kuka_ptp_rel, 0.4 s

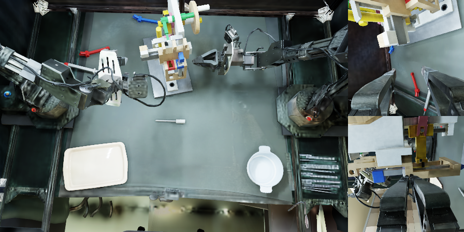R joints -31 2 57 146 64 -73, 106 -56 186, -1 100 0, -2 0 -100, 0. L joints -23 -15 23 47 83 -23, 44 156 254, 67 -28 -69, -72 1 -70, 39. Camera -303 -5 972, 27 2 -96, 4 -100 -1

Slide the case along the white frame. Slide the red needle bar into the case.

R: PTP_REL {A1 0.08, A2 -0.05, A3 -0.07, A4 0.05, A5 -0.11, A6 0.03}
L: PTP_REL {A1 6.51, A2 -1.76, A3 -2.02, A4 -9.62, A5 7.79, A6 0.06}
L: GRIP(37.5)
